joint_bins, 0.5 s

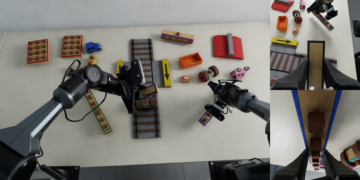R joints 8 95 -38 -52 31 -83, 306 -351 53, 34 -36 -87, 72 69 0, 31. L joints -30 91 -65 -48 50 76, 261 -1 210, 10 -70 -71, -99 -15 0, 31. Camera -25 34 827, 43 -1 -90, -3 -100 0

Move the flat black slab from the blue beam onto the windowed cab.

129 142 134 97 118 164 0 128 128 128 128 128 128 0
